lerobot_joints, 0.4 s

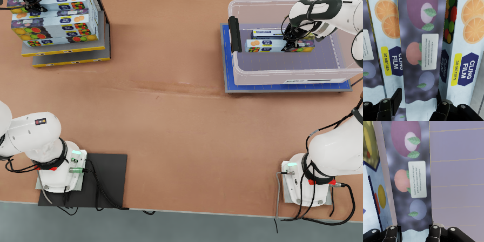R joints -2 25 5 -118 17 142 77, 591 -464 76, -1 20 -98, -100 -4 0, 37. L joints 20 4 -7 -120 -22 135 -69, 607 630 270, 28 -21 -94, 96 16 25, 55. Camera -196 -1 1142, 33 1 -94, 5 -100 0
{"right_j1.pos": -2.0, "right_j2.pos": 25.1, "right_j3.pos": 4.6, "right_j4.pos": -117.6, "right_j5.pos": 17.2, "right_j6.pos": 142.0, "right_j7.pos": 76.7, "right_grip.pos": 42, "left_j1.pos": 20.2, "left_j2.pos": 4.0, "left_j3.pos": -6.9, "left_j4.pos": -119.8, "left_j5.pos": -22.0, "left_j6.pos": 134.5, "left_j7.pos": -69.1, "left_grip.pos": 62}

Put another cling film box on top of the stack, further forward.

{"right_j1.pos": -2.0, "right_j2.pos": 24.5, "right_j3.pos": 4.6, "right_j4.pos": -118.0, "right_j5.pos": 17.1, "right_j6.pos": 141.8, "right_j7.pos": 76.8, "right_grip.pos": 0, "left_j1.pos": 20.1, "left_j2.pos": 3.6, "left_j3.pos": -6.8, "left_j4.pos": -120.0, "left_j5.pos": -21.9, "left_j6.pos": 134.4, "left_j7.pos": -69.2, "left_grip.pos": 62}
